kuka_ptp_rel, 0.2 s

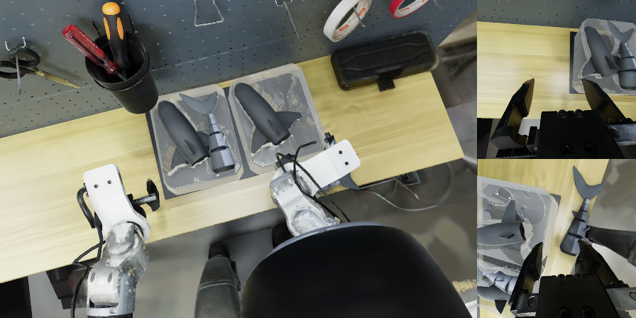R joints -24 -2 31 7 72 -22 -84, 230 -93 89, 26 -30 -92, -94 -31 -16, 55. L joints -8 33 -3 -14 -46 44 23, 270 212 127, 67 5 -74, 6 -100 -2, 74. Camera 126 47 839, 21 -5 -98, -24 -97 0

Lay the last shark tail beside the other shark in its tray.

R: PTP_REL {A1 2.62, A2 3.34, A3 -1.63, A4 -0.36, A5 -2.48, A6 -7.05, A7 -0.66}
R: GRIP(55.5)
L: GRIP(75.0)
